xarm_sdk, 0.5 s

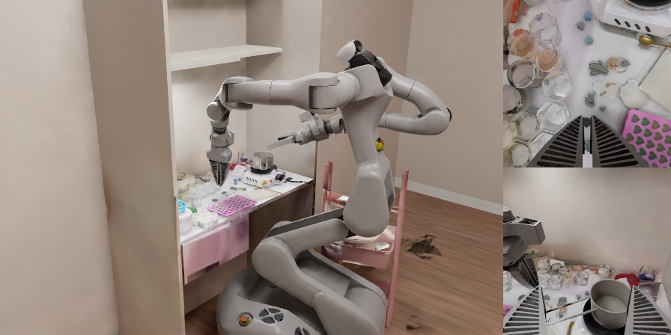R 353 -262 205, 92 -1 -38, -2 -100 -2, 119. L 533 -88 62, 8 -14 -99, -100 5 -9, 9. Camera -301 1666 836, 35 -87 -34, -93 -37 0
right.set_servo_cartesian([353.2, -261.7, 204.7, -176.3, -67.4, -4.4])
right.set_gripper_position(844)
left.set_servo_cartesian([533.2, -87.8, 62.4, -175.0, -7.9, -93.4])
left.set_gripper_position(67)

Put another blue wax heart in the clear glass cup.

right.set_gripper_position(843)
left.set_servo_cartesian([561.5, -13.6, 75.0, -174.9, -8.0, -87.7])
left.set_gripper_position(17)
